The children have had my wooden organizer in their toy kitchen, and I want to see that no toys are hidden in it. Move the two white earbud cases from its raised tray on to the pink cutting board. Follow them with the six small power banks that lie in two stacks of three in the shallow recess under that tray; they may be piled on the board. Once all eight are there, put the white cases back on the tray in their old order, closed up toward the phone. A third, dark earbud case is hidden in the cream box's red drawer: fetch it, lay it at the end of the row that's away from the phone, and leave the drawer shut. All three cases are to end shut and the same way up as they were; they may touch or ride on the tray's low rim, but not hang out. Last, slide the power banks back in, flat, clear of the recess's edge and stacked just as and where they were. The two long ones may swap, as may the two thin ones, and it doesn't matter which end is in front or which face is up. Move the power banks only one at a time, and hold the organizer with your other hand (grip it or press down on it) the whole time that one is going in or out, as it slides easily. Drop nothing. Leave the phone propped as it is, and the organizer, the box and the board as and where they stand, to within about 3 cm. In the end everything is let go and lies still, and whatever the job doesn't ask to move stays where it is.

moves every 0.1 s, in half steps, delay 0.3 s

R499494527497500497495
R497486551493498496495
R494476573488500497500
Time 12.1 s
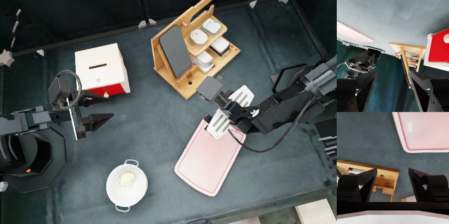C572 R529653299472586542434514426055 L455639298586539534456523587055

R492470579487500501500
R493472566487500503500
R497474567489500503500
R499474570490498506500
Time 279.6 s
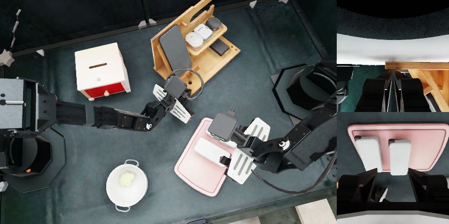C572 R535646267469594517447498415054 L514664321564541564429501570000

R497502489 L478548498493498511500
R495502486 L478548498493498511500
R497502487 L478548498493498511500
R498498491 L478548498493498511500
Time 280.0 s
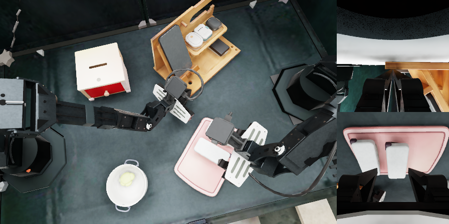C572 R534649266470594517447498415054 L514664321564541564429501570000

R500494494 L478548498493498511500
R499492496 L478548498493498511500
R499492496 L478548498493498511500
R501492494 L478548498493498511500
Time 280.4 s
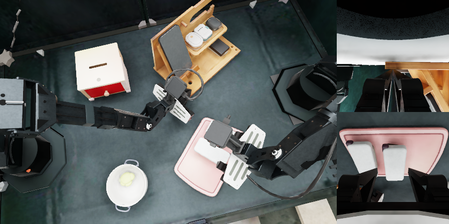C572 R533650265470594517447498415054 L514664321564541564429501570000

R501492494 L478548498493498511500
R501494496 L478548498493498511500
R500494498 L478548498493498511500
R500494498 L478546498493498511500
R500494500 L478546498493498511500
R500496500 L478548498493498511500
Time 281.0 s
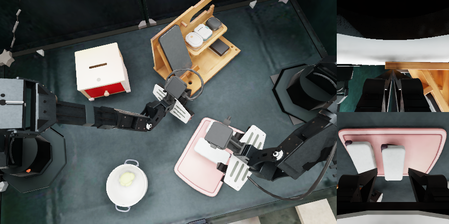C572 R533650264469594517448498415054 L514664321564541564429501570000

L478548497493498511500
L478548498493498511500
L478548498493498511500
L478548498493498511500
L478548498493498511500
L478548498493498511500
L478548498493498511500
L478550498493498511500
L478548498493498511500
R505518503 L478548498493498511500
R507532506502498499500 L478548498495498511500
R508536508 L478548498495498511500
R505538505 L478546498493498511500
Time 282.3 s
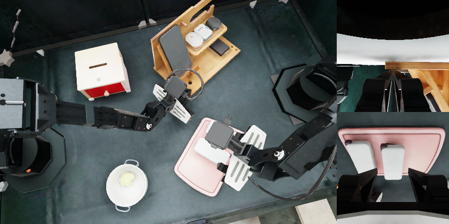C572 R533650264468593516448497415054 L514664321564541564429501570000

R502540500503500497500 L478546498493498511500
R500538498500500498500 L478548498493498511500
R500532500 L478550498493498511500
R501530502 L478550498493498511500
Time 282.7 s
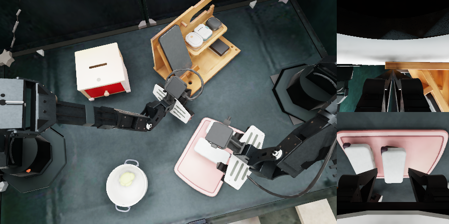C572 R533653264467593516448496415054 L514664321564541564429501570000

R505530505 L478548498495498511500
R505532505 L478546498495498511500
R507530506 L478546498493498511500
R507530506 L478546498493498511500
